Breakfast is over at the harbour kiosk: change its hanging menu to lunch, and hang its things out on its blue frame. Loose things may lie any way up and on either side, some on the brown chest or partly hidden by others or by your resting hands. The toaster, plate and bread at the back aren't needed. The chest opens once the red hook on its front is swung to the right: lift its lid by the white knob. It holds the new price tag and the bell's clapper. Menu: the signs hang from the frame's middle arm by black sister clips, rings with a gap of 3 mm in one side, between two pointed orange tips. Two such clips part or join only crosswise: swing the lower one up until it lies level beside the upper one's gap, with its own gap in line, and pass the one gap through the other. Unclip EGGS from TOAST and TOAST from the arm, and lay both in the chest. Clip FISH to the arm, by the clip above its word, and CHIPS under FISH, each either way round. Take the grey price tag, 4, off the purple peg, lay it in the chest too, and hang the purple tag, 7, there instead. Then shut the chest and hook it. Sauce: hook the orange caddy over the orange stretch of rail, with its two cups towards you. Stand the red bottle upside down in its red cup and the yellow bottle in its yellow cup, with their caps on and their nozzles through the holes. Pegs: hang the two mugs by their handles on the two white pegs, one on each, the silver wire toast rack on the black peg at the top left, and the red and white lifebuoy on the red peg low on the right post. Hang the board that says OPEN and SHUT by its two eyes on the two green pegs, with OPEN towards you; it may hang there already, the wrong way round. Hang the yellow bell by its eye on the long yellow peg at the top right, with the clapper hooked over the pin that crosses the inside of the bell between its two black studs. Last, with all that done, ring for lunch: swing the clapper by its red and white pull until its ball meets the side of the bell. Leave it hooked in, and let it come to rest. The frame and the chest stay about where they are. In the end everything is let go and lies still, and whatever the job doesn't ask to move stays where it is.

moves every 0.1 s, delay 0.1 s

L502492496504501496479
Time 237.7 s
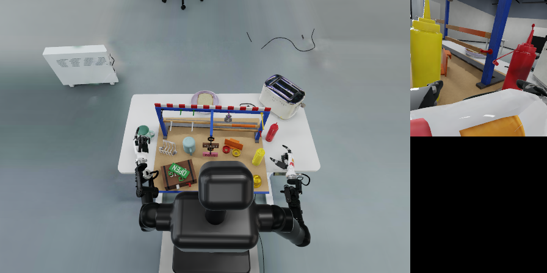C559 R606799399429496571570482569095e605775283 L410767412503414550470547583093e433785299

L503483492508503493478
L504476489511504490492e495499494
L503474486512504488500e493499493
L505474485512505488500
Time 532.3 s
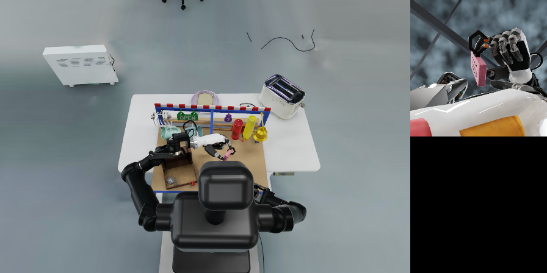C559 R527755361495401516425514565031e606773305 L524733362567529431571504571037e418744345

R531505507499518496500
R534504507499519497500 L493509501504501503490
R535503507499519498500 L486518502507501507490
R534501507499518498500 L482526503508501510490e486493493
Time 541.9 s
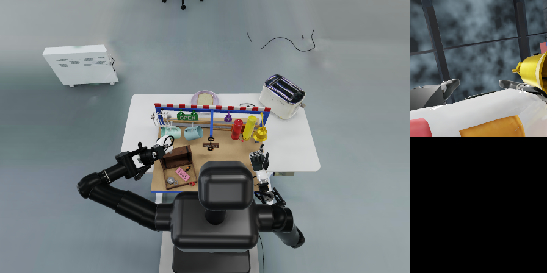C559 R577761384527410533480529594054e599778282 L438768383458590492550530581059e393707318

R483506502495485500500 L470505518501493505500
R487504502496489500500e507496501 L478507512499494504500
R485504502495489499500e507495501 L484509510499495504500
R482506502493486498500 L483512512499496505500
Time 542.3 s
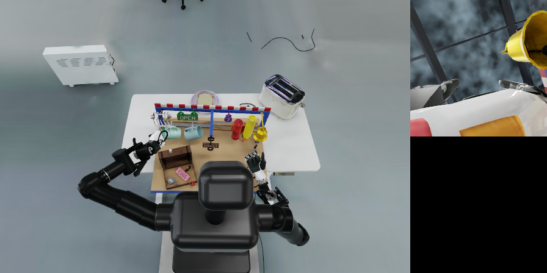C559 R571763385520412543463534586054e604776284 L427770389454588489541532586059e393707318

R478507502491484496500 L489509507499497503500
R478507503490485495500 L497504501
R478506503490485494500 Le502493500
R478506503490486493500 Le502492500
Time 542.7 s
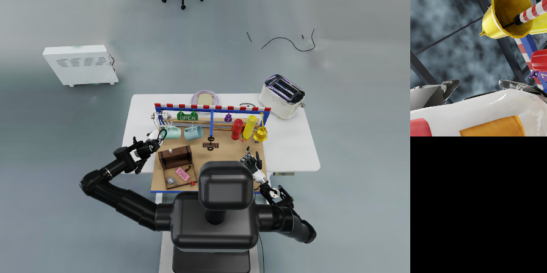C559 R562766386505418557447547571054e610771286 L424772391451586487537534587059e394707320

R477506502490487492500
R477506502489488491500
R478506503488490490500
R478505503488491489500
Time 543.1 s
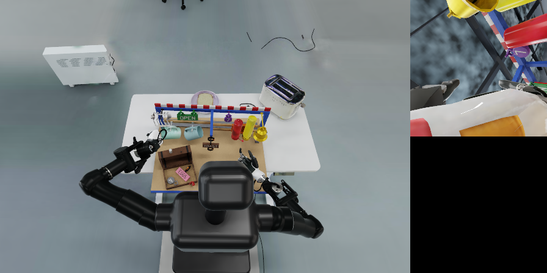C559 R552769387483429569443564552054e617765291 L424772391451586487537534587059e394706320

R477505502488492489500
R476505502488493488500
R477505503488495488500
R477504503488496488500
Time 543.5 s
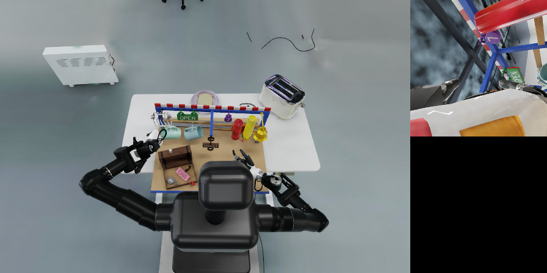C559 R543772388465448578451581532054e620759297 L424772391451586487536534587059e394706320

R476504502487498487500
R476503503487499487500 Le502494500
R476502502488501488500 Le502494500
R478502502490502490500
